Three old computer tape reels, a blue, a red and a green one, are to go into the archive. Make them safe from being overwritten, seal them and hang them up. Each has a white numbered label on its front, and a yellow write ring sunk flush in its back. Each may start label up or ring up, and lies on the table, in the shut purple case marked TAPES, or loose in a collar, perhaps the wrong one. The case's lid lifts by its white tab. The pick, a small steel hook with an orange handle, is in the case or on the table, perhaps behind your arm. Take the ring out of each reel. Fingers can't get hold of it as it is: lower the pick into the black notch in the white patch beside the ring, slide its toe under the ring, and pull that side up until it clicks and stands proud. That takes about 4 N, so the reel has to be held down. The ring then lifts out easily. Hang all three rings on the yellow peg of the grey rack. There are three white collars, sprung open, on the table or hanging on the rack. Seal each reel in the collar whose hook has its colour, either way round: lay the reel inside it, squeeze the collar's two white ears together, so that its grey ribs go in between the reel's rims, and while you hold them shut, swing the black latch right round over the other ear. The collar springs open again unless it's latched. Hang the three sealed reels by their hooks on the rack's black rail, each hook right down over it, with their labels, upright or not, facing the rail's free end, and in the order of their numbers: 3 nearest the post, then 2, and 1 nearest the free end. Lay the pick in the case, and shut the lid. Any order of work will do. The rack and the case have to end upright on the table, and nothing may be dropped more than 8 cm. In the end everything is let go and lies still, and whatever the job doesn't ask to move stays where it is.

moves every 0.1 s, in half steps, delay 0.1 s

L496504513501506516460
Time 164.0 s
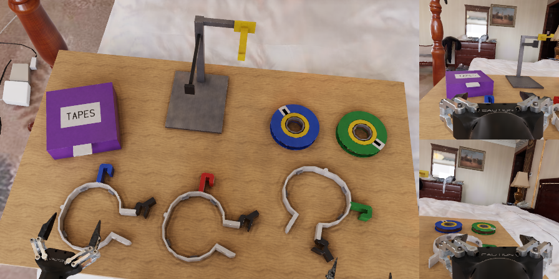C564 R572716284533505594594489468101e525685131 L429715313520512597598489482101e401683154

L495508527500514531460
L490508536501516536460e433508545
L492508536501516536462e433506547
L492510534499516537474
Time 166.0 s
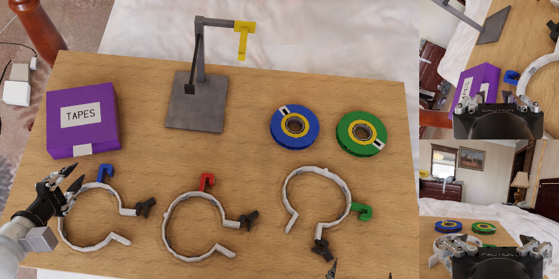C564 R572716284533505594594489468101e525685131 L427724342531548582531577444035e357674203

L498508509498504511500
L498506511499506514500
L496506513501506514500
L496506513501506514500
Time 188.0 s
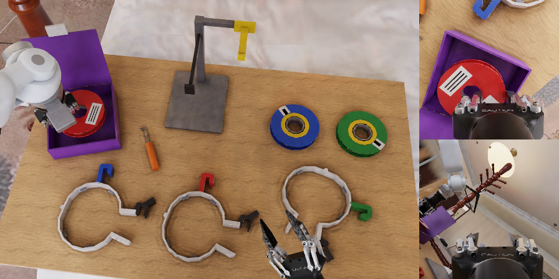C564 R530698303447455572571430509060e591695163 L413729373487597520420502439043e378622286

R468494514514484487500 L527448483505510493490
R470496512514484487500e540498564 L540468472508514488490e461510463
R464496513516482487500e548492575 L550484460509518484490e450524450
R466498512514482485500 L555492455507518482490
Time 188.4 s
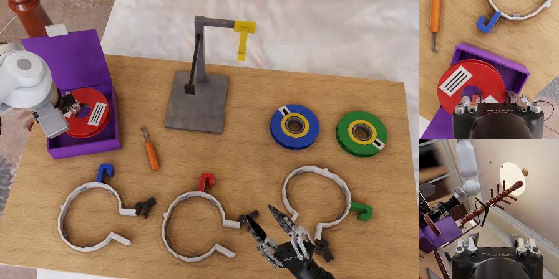C564 R523697306434454560563423509060e596696175 L419721368496597525416510447043e371621279

R468498512514482487500 L557490457507518482490
R468496512516482487500e555468590 L557486455509518482490
R470496512514482485500 L555486457509516482490
R467498510514482485500 L555486457507516480490
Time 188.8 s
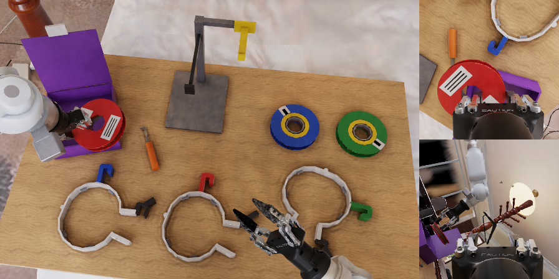C564 R517696310423455546554416508060e605693191 L430719359512595530412524458043e363625270

R467496510516482487500 L559484455506516479490
R467498510516482487500 L557484455509514480490
R481500508509490492500 L559486455506512479490
R494500503 L560486452504512477490
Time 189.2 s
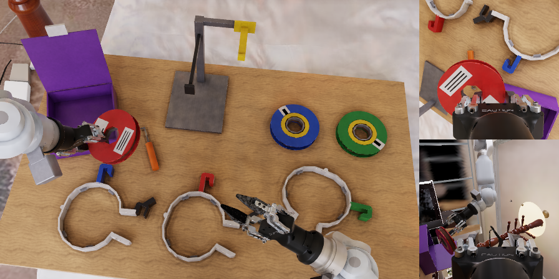C564 R511694312415458532545411505060e610687206 L441716350529590533413539469043e358629261

Re518472519 L558486453504512479490e481532463
Re520466523 L535494469502508487490e488524478
L539492470501508486490
L550486462502508479490
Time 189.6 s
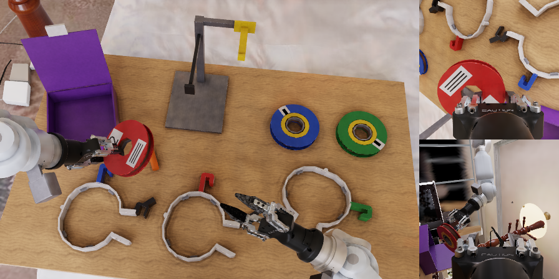C564 R511695313414459531545411504060e613683210 L449714343541585532417549475043e355633256

L558488449502510477490
Re516470521 L535494467502506487490
Re517466525 L537496467502506487490
L550490460500508480490
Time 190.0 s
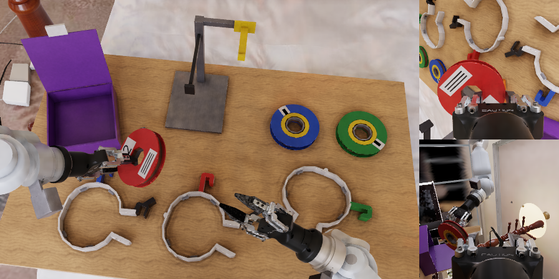C564 R511695313415458532545411505060e614682211 L458711336553579531423560480043e353636252

L558492449500510478490
L535496467500506488490
Re512474520 L536496465497508486490
Re512470522 L549490458498510480490
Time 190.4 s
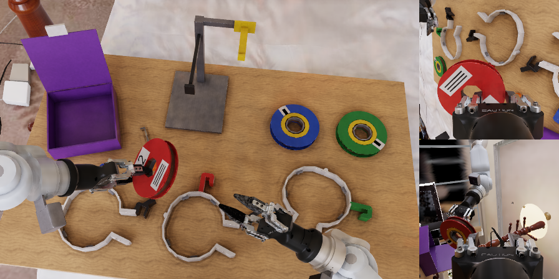C564 R510695312414459531545411505060e615680212 L468708329566570529431571485043e352637249

L555494447498510480490
L536498465500506488490
L536496465498508488490
L547490459499510482490
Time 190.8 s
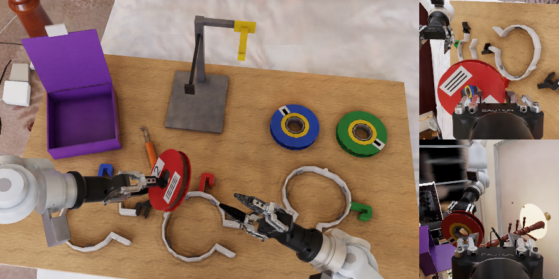C564 R510695312414459531545411505060e616677215 L477706321575561525440579489043e352638248

Re510476519 L554492451498512480490e501512508
Re510474519 L536498465498506488490
L532494474498506490490
L534490473498506490490
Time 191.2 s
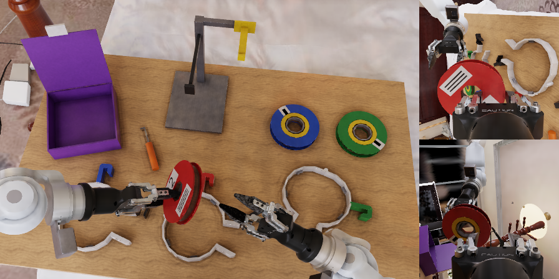C564 R511695312414459531545411505060e617675217 L484705315582553520447585491043e352639249

L528496475498506490490
L524498477499506492490
Re507480515 L519500480497504494490
Re507478517 L516498485
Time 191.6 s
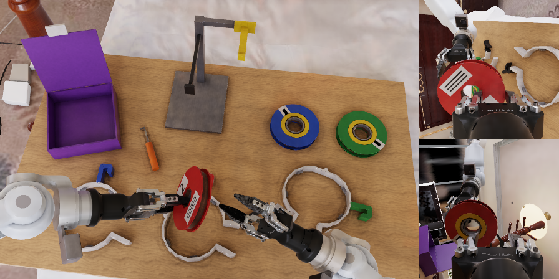C564 R511695312414459531545411505060e617674217 L490703310587547516453588493043e353639252

L514500485499502496490
L514498485499504494490
L514500485
L512500488499502496490
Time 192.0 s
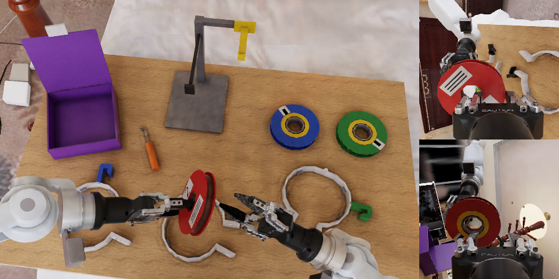C564 R511695312414459531545411505060e617672219 L492702308588544515456590493043e353640253

Re504482513 L508500490
Re504484513 L505502493
L503502495
L503502495
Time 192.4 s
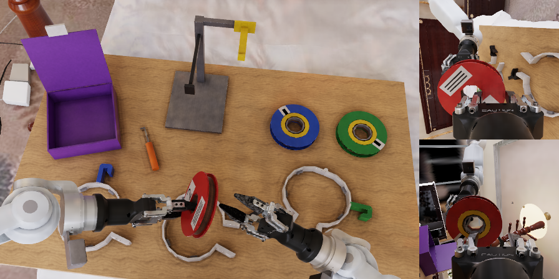C564 R511695313414459531545411505060e618670220 L493702307589543514457590493043e354640253

L501502496
L501500496
hold
hold
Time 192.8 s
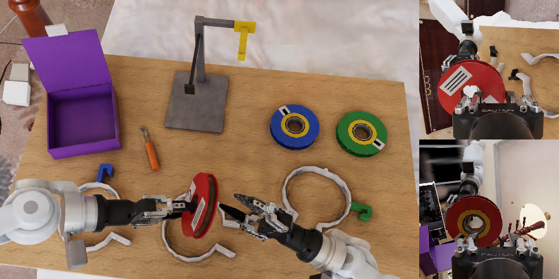C564 R511695312414459531545411505060e618670221 L494702307589543514457590493043e354640254

hold
R485492497498504498500
R472486493498508498500
R469484485498504498500
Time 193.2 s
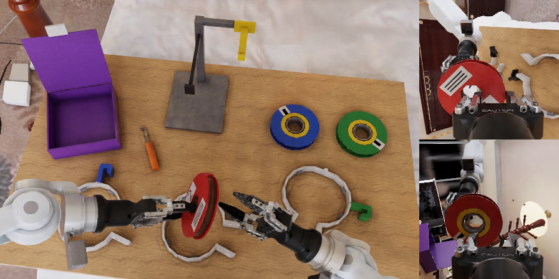C564 R509694313415460534544410504060e618670220 L494702307589543514457590493043e354640254

R474490491
R479492498
R482492499
R482492501
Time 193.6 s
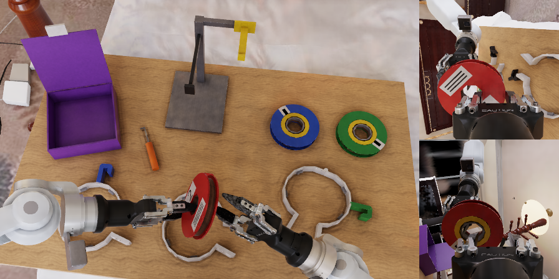C564 R505692311415461535544410505060e618669220 L494702307589543514457590493043e354640253

R484494501
R484492501
R490494500
R492494499
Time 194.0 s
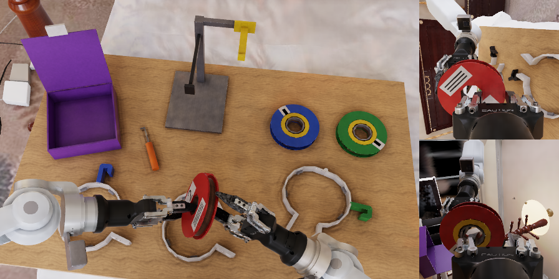C564 R502691312415461535544410505060e618670221 L494702307589543514457590493043e354640253

R492496501
R492496501500500500460
R496498501500500500460e500494510
R498498498500500500460e501494508
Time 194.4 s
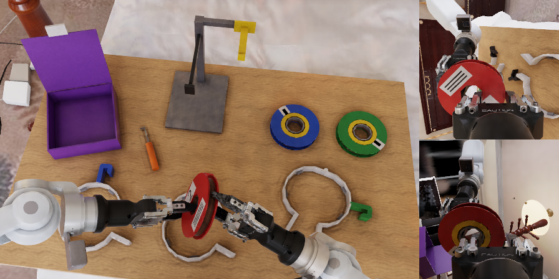C564 R501690312415461536543410505047e618670221 L494702307589543514458590493043e354640253

R498498498500500502460
R498498498500500502460
R498496498500500502460
R498496498
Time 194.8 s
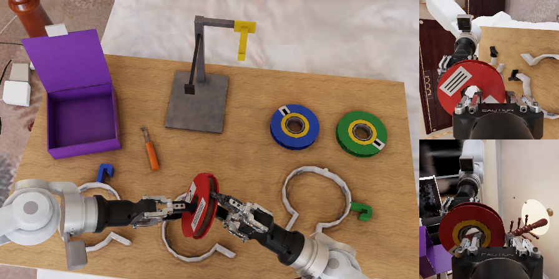C564 R501690312415461536544410504043e618669222 L494702307589543514457590493043e354640253

R498496498
R498498498
R498498498
R498498498
R498498498
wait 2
L500500500500500500514
L500500500500500500512
L500502500500500500510
hold
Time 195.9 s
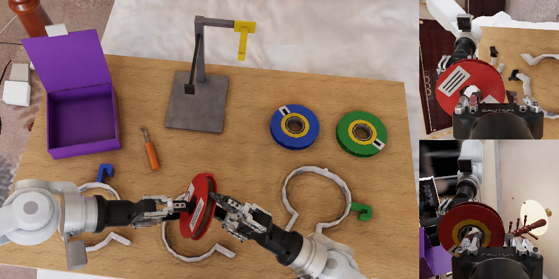C564 R501690312416460536545411504043e618670222 L494702307589543514457590493052e353640253

R502504502
R502504502
hold
L482492503
L466484504
R509512496503498493490 L448474514
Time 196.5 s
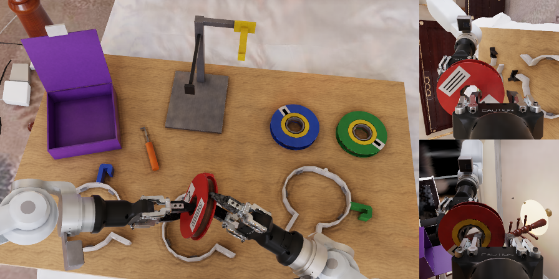C564 R501690312416460536544410504043e618670222 L493702306589543513458590493053e353640252

R517520495506494489490 L438468515
R518516499504496491490 L448474516
R500518500509494484490 L476486511
R485526495516488475490 L494496503
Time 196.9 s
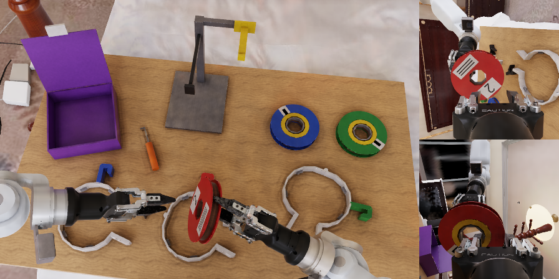C564 R503694311412466531537407503043e618668222 L482697308589543514458590493053e350640241

R484528499519486470490
R482526499519486470490
R484524501519486470490
R484522501519486472490
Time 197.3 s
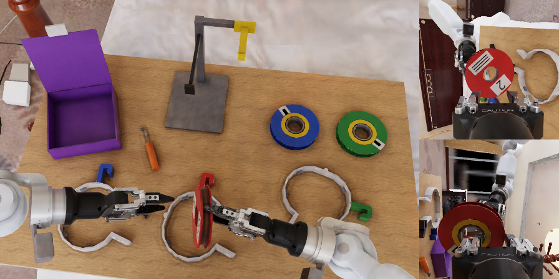C564 R500700310403483518516402493043e619666225 L481697309589543514458590493053e350640241

R488520502519488472490
R488520500517486470490e501468530
R488516500517486470490e500464533
R487520498519486470490
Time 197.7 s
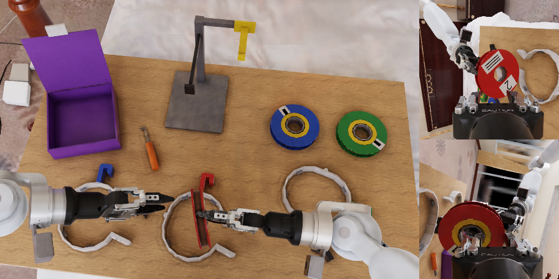C564 R499704311400500509498401483043e618662229 L481696309589543514458590493053e350640241

R487520496519484470490
R487516496519484472490
R487514498519486472490
R489516498517486470490e494458536
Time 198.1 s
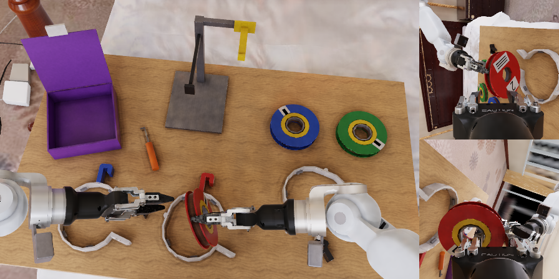C564 R497708311403525499476409467043e618657235 L481696309589543514458590493053e350640241

R487516496517484470490e493450542
R489518498519484470490
R489518496519484470490
R489516496519484470490
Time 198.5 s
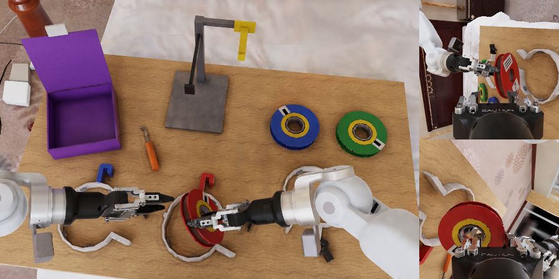C564 R495712312412547494461421453043e616649242 L481696309589543514458590493053e350640241

R489516496519484472490e483446542
R489516496519484472490e480438546
R493520495519484468490
R491518496517484468490
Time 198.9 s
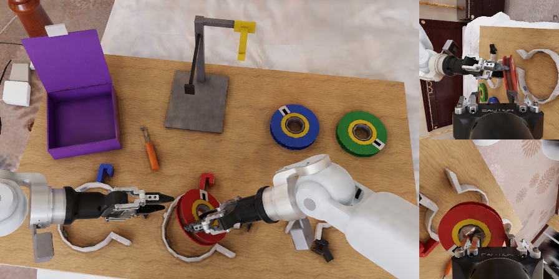C564 R493715312425566493451438439043e613641250 L481696309589543514458590493053e350640241

R489518496517484470490
R489518496519484470490e462436548
R491520494519484470490e454424549
R493520495519484470490
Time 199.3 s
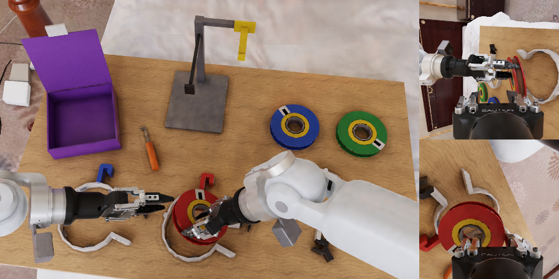C564 R491718311443582495446458427043e606632259 L481696309589543514458590493053e350640241

R493520497517484470490
R491520496517484470490e438438548
R491520496519484470490e425428548
R497522496519484468490
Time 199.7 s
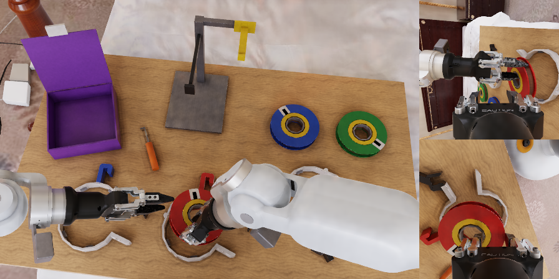C564 R488722311462593501448480417043e595621268 L481696309589543514458590493053e350640241

R495512497511490482490
R495510497504496491490e456456516
R500514502503498493490e455450512
R503514504504496491490
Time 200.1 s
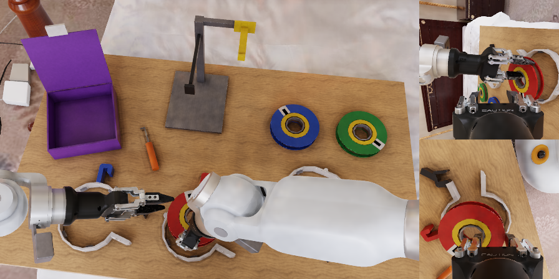C564 R486724310474596506451492413043e585613274 L481696309589543514458590493053e350640241

R503514504505498493490
R498514502505498495490e457464510
R498514500503496495490e449454509
R504510501503496493490
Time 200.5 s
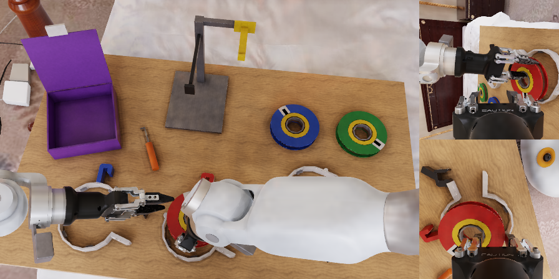C564 R486727310478597508453496412043e578607276 L481696309589543514458590493053e350640241

R503504504
R499498504e490490500
R499498504e492490499
R501498504
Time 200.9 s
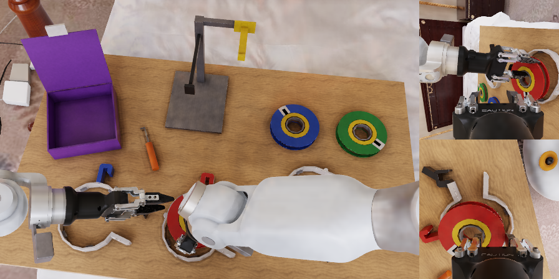C564 R486728309480598508453498412043e573604277 L481696309589543514458590493053e350640241

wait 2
R498502500
R499508496502500498490
R499510494503500495490e470484505
R498512488e469484506
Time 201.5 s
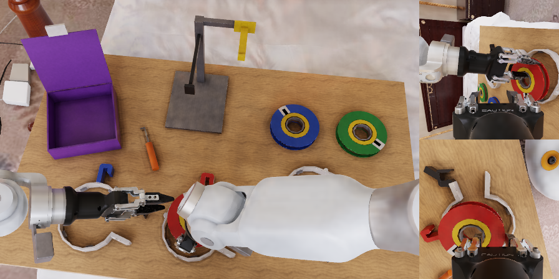C564 R486729310480598509453499412043e572603277 L481696309589543514458590493053e350640241

R501508494
R502508498
R500510498
R500514498
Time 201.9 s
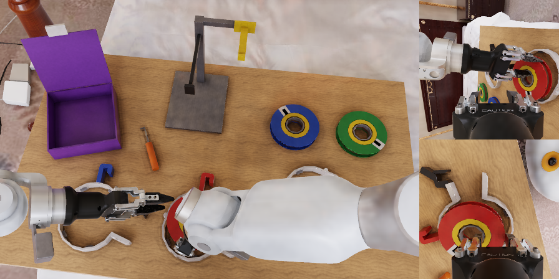C564 R486730309481598510453500412043e569601278 L481696309589543514458590493053e350640241

R502512500
R500512500
R500514500
R500512500
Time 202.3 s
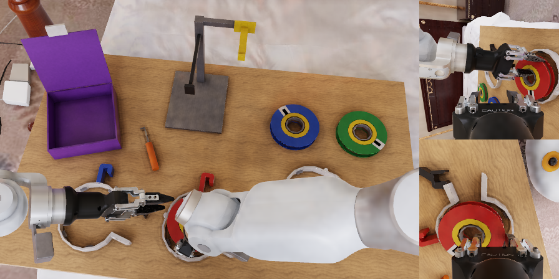C564 R486733308481598510453500412043e568603279 L481696309589543514458590493053e350640241

R500514500
R500516500
R502512498
R500512500
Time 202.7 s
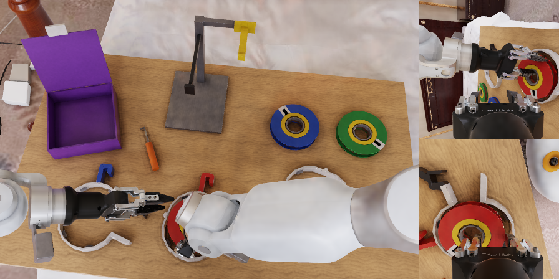C564 R486735308481598510453500412043e568605280 L481696309589543514458590493053e350640241

R498514502
R500512500
R500512500
R500514500
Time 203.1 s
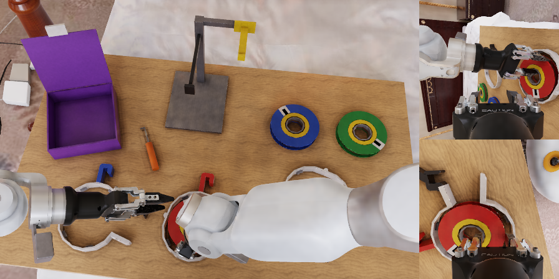C564 R486737308481598510453500412043e567606280 L481696309589543514458590493053e350640241

R502512500
R502510498
R500500500
hold
R500498500
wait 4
R500500500500500500514
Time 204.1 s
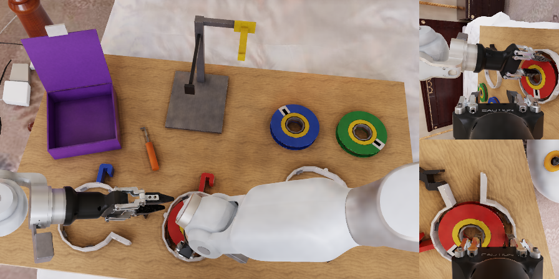C564 R486738309481598510453500412043e567607281 L481696309589543514458590493053e350640241

R500500500500500500508
R500500500500500500507
hold
hold
